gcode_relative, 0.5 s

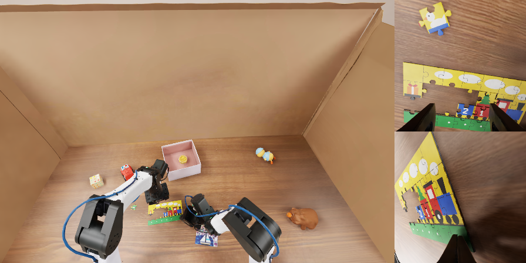R 259 32 14, 26 68 -68, -27 -63 -73, 2. L 328 134 65, 3 -1 -100, 29 -96 2, 45. Camera -47 -32 909, 70 -3 -72, -6 -100 -1

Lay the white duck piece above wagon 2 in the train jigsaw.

T1 G91 G1 X-0.1 Y0.0 Z-0.2 A0.0 B0.0 C0.0 S2.9
T2 G91 G1 X41.3 Y35.5 Z-25.3 A0.4 B1.6 C13.2 S46.2
